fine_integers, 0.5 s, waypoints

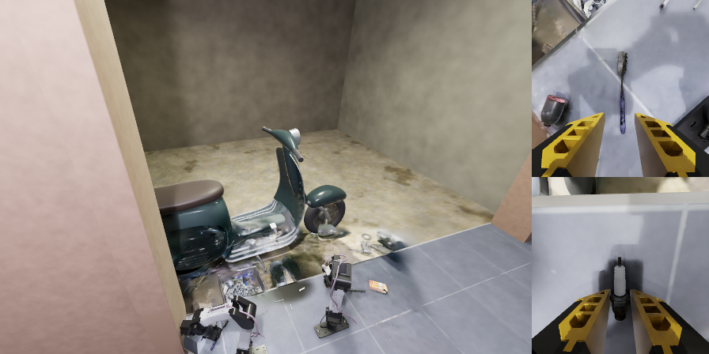R 243 -384 191, 19 1 -98, 0 -100 -1, 24. L 145 398 263, 33 -31 -89, -65 -76 1, 36. Camera -652 376 1635, 83 -28 -49, -32 -95 0
24307,-38404,19096,-31154,11,-2977,2362,14531,39801,26287,27161,-10050,6415,3624

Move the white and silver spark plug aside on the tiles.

24408,-38595,19291,-31235,44,-3029,4560,14533,39807,26298,27168,-10025,6414,3622
